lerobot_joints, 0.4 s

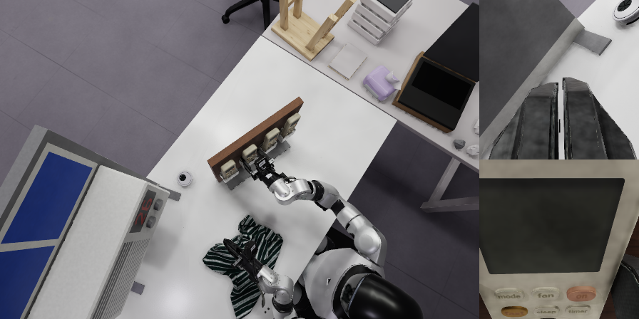R joints -50 -30 11 -3 71 51 -71, 437 -194 235, 88 -35 -31, -37 -93 1, 46. L joints -17 10 -33 -38 47 66 -23, 354 77 176, 97 -14 -21, -24 -70 -67, 0. Camera 352 8 1089, 12 -19 -97, -85 -53 0
{"right_j1.pos": -50.0, "right_j2.pos": -30.3, "right_j3.pos": 11.2, "right_j4.pos": -2.5, "right_j5.pos": 70.6, "right_j6.pos": 51.4, "right_j7.pos": -70.8, "right_grip.pos": 60, "left_j1.pos": -16.6, "left_j2.pos": 10.4, "left_j3.pos": -33.1, "left_j4.pos": -38.5, "left_j5.pos": 47.3, "left_j6.pos": 65.7, "left_j7.pos": -23.5, "left_grip.pos": 0}

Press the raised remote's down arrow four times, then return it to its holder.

{"right_j1.pos": -49.8, "right_j2.pos": -30.3, "right_j3.pos": 11.2, "right_j4.pos": -2.5, "right_j5.pos": 70.6, "right_j6.pos": 51.3, "right_j7.pos": -70.8, "right_grip.pos": 10, "left_j1.pos": -16.6, "left_j2.pos": 10.4, "left_j3.pos": -33.1, "left_j4.pos": -38.5, "left_j5.pos": 47.3, "left_j6.pos": 65.7, "left_j7.pos": -23.5, "left_grip.pos": 0}
